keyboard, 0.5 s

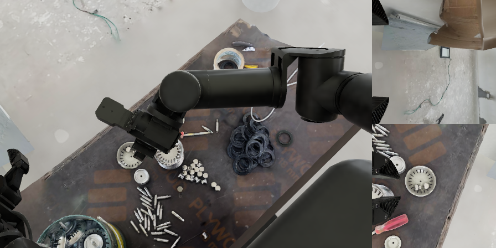R -114 856 216, -22 97 9, 44 1 90, 27. L -450 746 145, -51 57 64, 78 0 62, 105. Camera 995, 0 95 31, 100 0 0

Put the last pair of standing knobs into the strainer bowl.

R> d53 r3 s23 k2 e5 l3
